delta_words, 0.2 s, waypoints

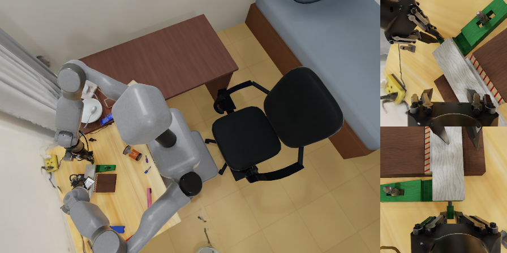R -622 1188 150, 1 96 -27, -100 1 -1, 14. L -639 1141 28, -44 85 31, 69 53 -48, 63. Camera 1188, 0 95 31, 100 0 0

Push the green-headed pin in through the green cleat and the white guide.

R near 5 tipaway 0 close 14 L right 2 down 4 near 1 tipaway 0 close 1
